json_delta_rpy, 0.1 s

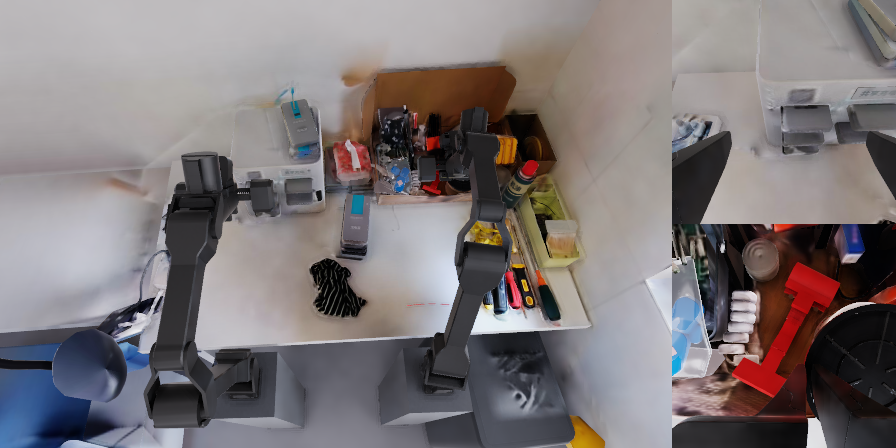R 491 -300 119, 42 -1 -91, 0 -100 1, 3. L 353 214 277, 77 -2 -64, -1 -100 2, 85. Camera -120 -2 940, 50 0 -87, -2 -100 -2

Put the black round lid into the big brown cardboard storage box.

{"right": {"position": {"x": 8.0, "y": -1.4, "z": 0.6}, "rotation": {"roll": 0.0, "pitch": -0.5, "yaw": 0.3}, "grip": 0.00}, "left": {"grip": 1.00}}
